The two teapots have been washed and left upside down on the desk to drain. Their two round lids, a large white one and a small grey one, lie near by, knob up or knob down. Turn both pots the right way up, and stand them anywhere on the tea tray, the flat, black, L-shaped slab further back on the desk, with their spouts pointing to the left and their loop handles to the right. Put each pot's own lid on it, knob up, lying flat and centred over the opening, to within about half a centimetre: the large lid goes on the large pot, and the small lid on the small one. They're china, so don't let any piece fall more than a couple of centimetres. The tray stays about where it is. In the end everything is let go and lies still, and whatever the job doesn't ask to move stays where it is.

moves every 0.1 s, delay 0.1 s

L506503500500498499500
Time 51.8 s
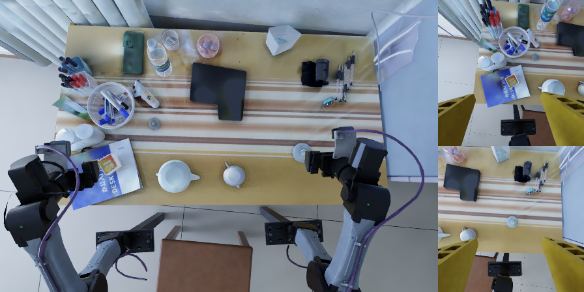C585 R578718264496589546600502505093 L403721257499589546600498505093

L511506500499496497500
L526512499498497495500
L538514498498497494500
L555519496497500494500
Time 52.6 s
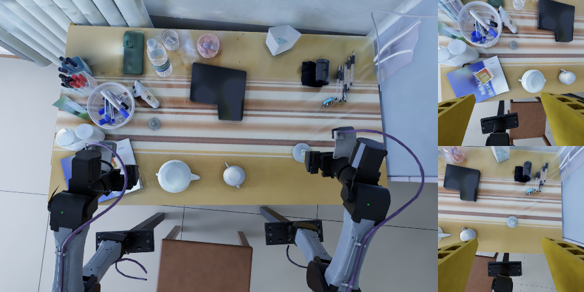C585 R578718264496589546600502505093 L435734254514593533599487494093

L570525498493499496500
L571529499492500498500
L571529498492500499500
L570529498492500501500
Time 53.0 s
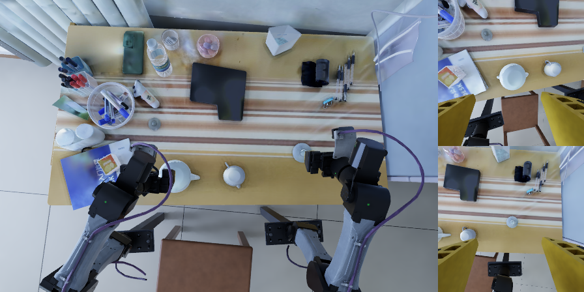C585 R578718264496589546600502505093 L460743251519596521598484487093

L570526498493500502500
L571522500495501502500
L571520499495502503500
L569523498495502505500
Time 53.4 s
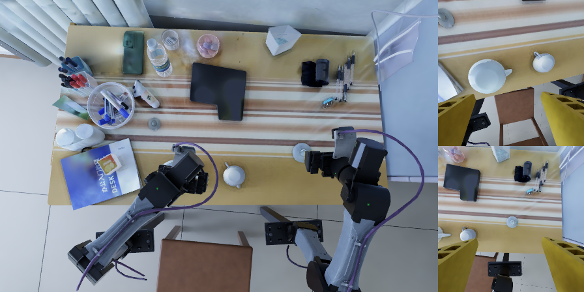C585 R578718264496589546600502505093 L484754248516598510597486482093

L567527497495502507500
L564534496495503508500
L561538497495503509500
L545541499495502510500
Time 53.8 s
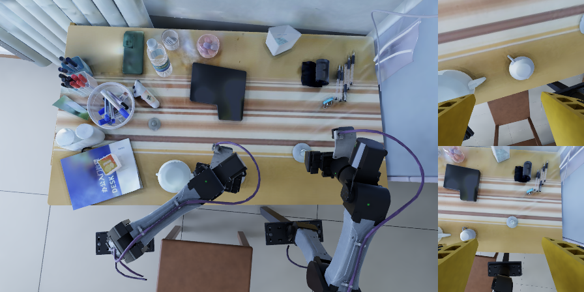C585 R578718264496589546600502505093 L510765249514599505596488476093

L530542500496501510500
L505535497496499510500
L491526495497499510500
L488514495498499507500
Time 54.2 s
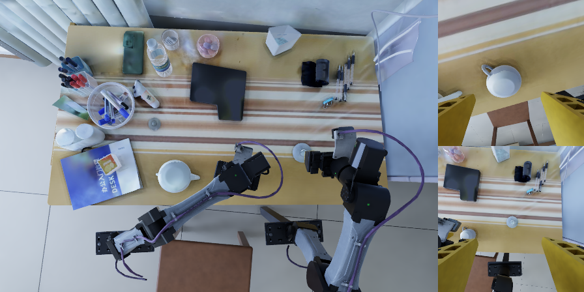C585 R578718264496589546600502505093 L519776249509600501596491475093

L489510496498499506500
L492506497499499505500
L494503498500499504500
L494503498500499504500
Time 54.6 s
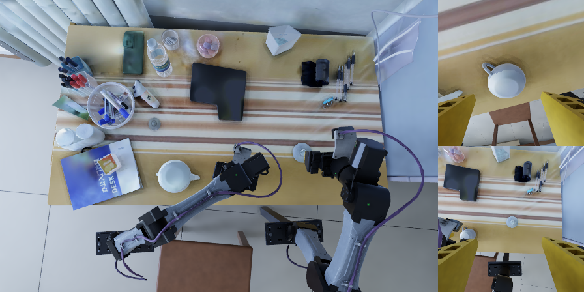C585 R578718264496589546600502505093 L518778248507600500597493475093

L494503499500499504500
L494503498500500504500
L495503498500500504500
L495503497499500503500
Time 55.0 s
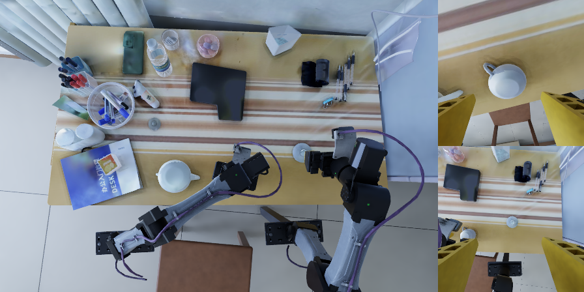C585 R578718264496589546600502505093 L517778249506600501597494476093

L496503497499500503500
L497503498
L497502498
hold
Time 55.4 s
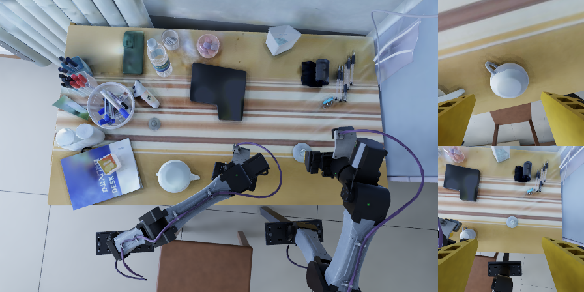C585 R578718264496589546600502505093 L516779248504600500597497476093

hold
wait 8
L505504503501500498500
L509509505502500496500
L508520504502500497500
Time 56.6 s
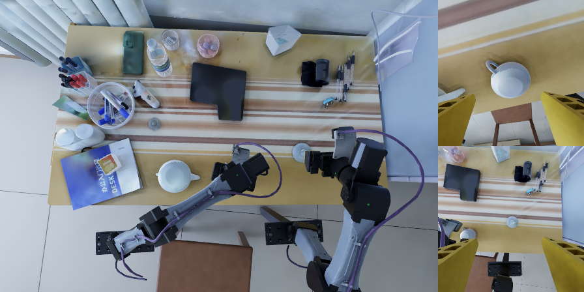C585 R578718264496589546600502505093 L516779248503600500597497476093

L506531503
L503534501500500499500
L504531502
L506524503501500498500
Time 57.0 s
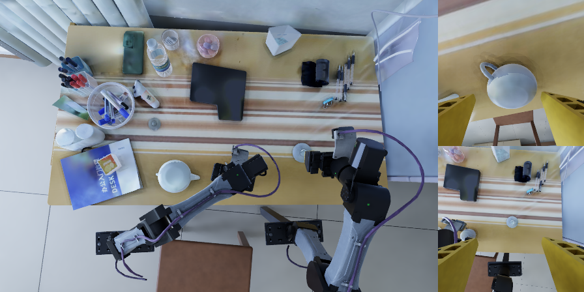C585 R578718264496589546600502505093 L515787247502600499597498476093

L505521502
L505516502
L504512502
L504509502
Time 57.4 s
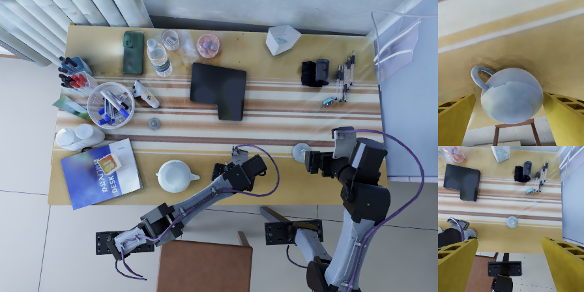C585 R578718264496589546600502505093 L516790247502600500597498476093

L504508502
L503508502
L502508502
L501507501
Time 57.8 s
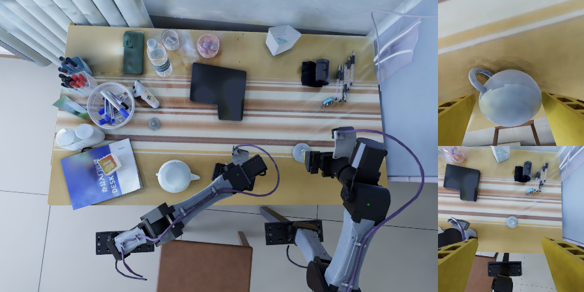C585 R578718264496589546600502505093 L516791248503600500597497476093

L501505501
L501502501500500500460
L501500501500500500460
L501499500500500500460
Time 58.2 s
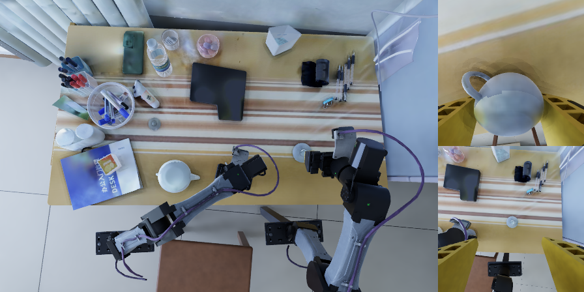C585 R578718264496589546600502505093 L517793248504600500597497476073

L500499500500500500460
L500499500500500500460
L500499500500500500460
hold
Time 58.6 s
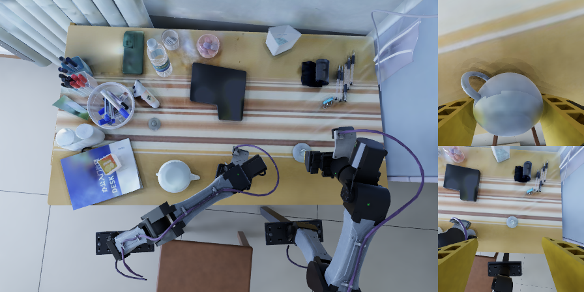C585 R578718264496589546600502505093 L517793248504600500597497476073

hold
L499492499499501501490
L498486498498503501490
L505469504501510495490
L511453510504517488490
L509445515508525482490
L506438518512531476490
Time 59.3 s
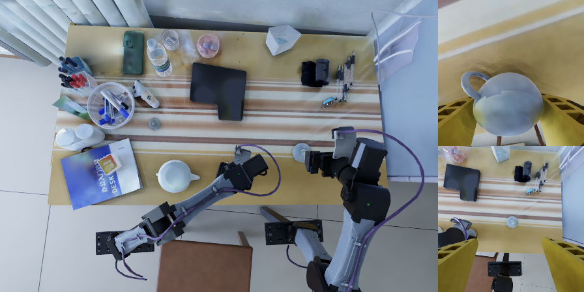C585 R578718264496589546600502505093 L517790249505600500594496465073

L502435523516534472490
L503437525519536470490
L508446526523537471490
L511453524525538473490
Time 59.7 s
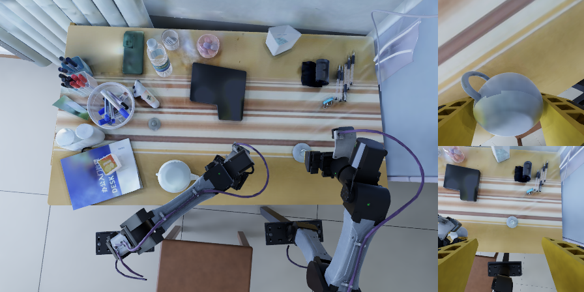C585 R578718264496589546600502505093 L512780254524597508578485440073

L512455523528538474490
L513452524531537474490
R492501502500503506500 L513448524535536474490
R484502504500506512500 L513444525538535474490
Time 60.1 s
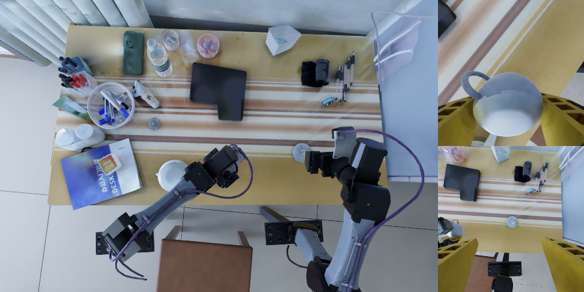C585 R578718265496589546600502505093 L509779259540591515554490417073

R471505508497510521500 L514442525540534475490
R459508511495511528500 L513441526542533476490
R449512515490513534500 L513441526545532478490
R443513517486515538500 L512440524547531479490
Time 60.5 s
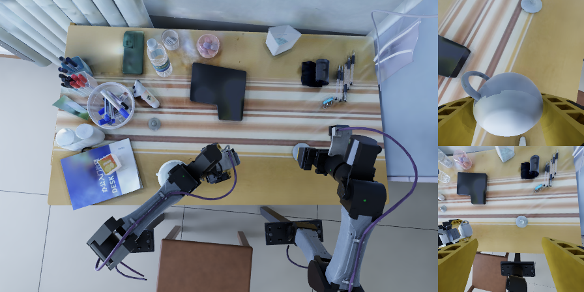C585 R570720267482589543598521496093 L506777265555580525529509405073

R440513518481516539500 L511438523549530480490
R439511518478517539500 L510436522550528481490
R439509517475518538500 L509433522552526482490
R439504517473518536500 L508432521554525484490
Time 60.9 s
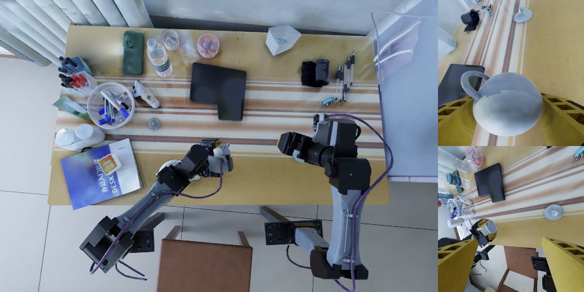C585 R554726273458586528583549474093 L505775270566567534508539408073

R439501518471518534500 L507431519555524485490
R439499519470517533500 L506430518556522486490
R439501520468517530500 L505430517557521487490
R438502520467516528500 L503432515558519489490
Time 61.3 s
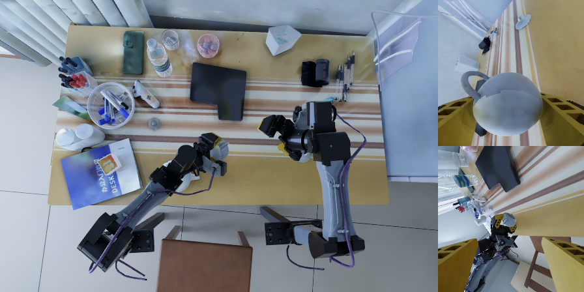C585 R537731280438578511561557445093 L504771276575550543495570428073

R435507520469513524500 L502436514558517491490
R434512518471510520500 L500442513557515493490
R442515511478507515500 L499449512554513495490
R450515505484504511500 L497454510553512496490
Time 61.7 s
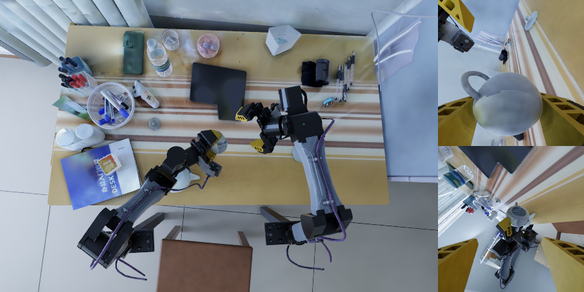C585 R519739286426568497546546424093 L503764282581530550488592464073

R465510499490503508500 L497456508548510497490
R475511495492502505500 L497458506544508497490
R485509496493501504500 L497459503536507496490
R491505497495501503500 L498462501530506496490
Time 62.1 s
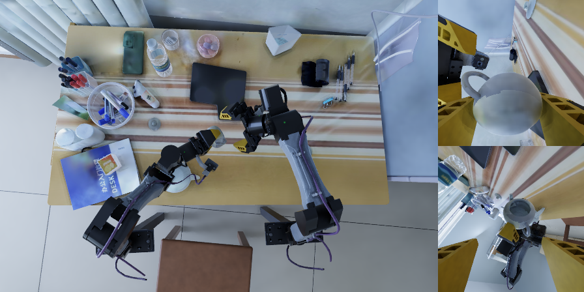C585 R511742285424565494543544421093 L502761286583517553484598493073

R494502498496500503500 L498464499523505495490
R495502497496500503500 L499467497519505495490
R496502496495500503500 L499468496516504494490
R496502496495500503500 L499470496514504494490
